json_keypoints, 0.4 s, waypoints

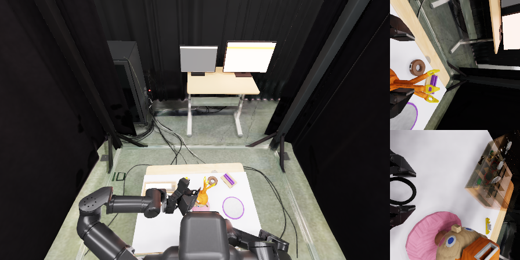R 237 11 69, 55 37 -75, 56 -83 0, 44. L 407 7 251, 69 -58 -43, -64 -77 0, 75. Camera -42 38 1211, 68 -4 -73, -3 -100 2
{"right": {"points": [170.5, -34.0, 158.2, 219.0, 37.0, 68.7, 254.8, -15.6, 69.0]}, "left": {"points": [323.9, 76.6, 302.5, 376.6, -29.4, 251.0, 437.6, 43.4, 251.3]}}

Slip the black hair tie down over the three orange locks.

{"right": {"points": [173.6, -46.1, 176.3, 221.6, 24.5, 87.9, 253.1, -18.1, 86.9]}, "left": {"points": [324.1, 76.8, 302.5, 376.6, -29.4, 251.1, 437.9, 43.6, 251.4]}}
